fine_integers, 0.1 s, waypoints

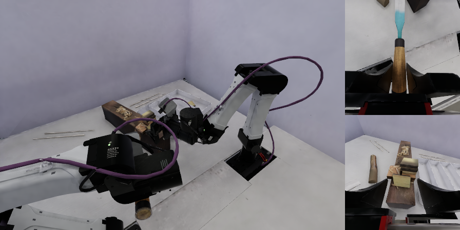R 273 -16 139, 96 29 -5, 29 -95 12, 83. L 39 171 168, 58 -33 -74, -37 -92 13, 33. Camera -251 274 633, 65 -47 -60, -59 -81 0
27257,-1565,13929,-21445,-4493,-20833,8337,3854,17076,16770,26820,-4460,9868,3274

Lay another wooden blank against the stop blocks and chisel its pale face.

26771,-2252,13376,-22362,-5068,-20398,8596,3854,17032,16797,26845,-4539,9888,2192
